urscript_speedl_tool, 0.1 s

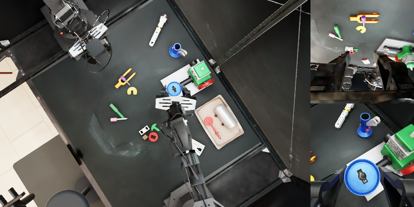R 74 928 98, 2 80 61, 100 1 -5, 60. L -193 853 201, 38 81 -44, 73 3 68, 44. Camera 1059, 0 100 4, 100 0 0

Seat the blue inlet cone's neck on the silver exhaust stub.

speedl(in_tool([-0.011, 0.005, 0.019, -0.01, 0.01, 0.02]), a=5) # right
rq_move(187) # right
speedl(in_tool([0.000, 0.000, 0.000, 0.00, 0.00, 0.00]), a=5) # left
rq_move(82) # left
